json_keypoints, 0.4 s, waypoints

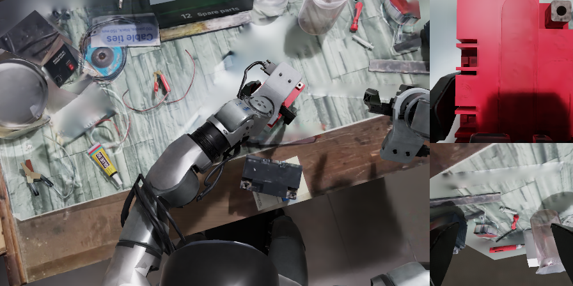R 337 -268 173, 37 -2 -93, 17 98 4, 81. L 365 -77 50, 41 -33 -85, -61 -80 1, 81. Camera 159 1 864, 13 6 -99, 4 -100 -5
{"right": {"points": [292.4, -265.5, 284.1, 328.7, -318.2, 170.6, 346.2, -218.5, 175.1]}, "left": {"points": [315.2, -38.0, 152.6, 333.8, -117.3, 51.0, 395.3, -36.7, 49.9]}}

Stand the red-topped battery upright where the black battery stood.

{"right": {"points": [291.8, -264.2, 283.9, 327.4, -317.3, 170.4, 346.0, -217.7, 175.0]}, "left": {"points": [314.7, -39.7, 153.4, 349.8, -97.2, 51.1, 379.0, -58.3, 50.8]}}
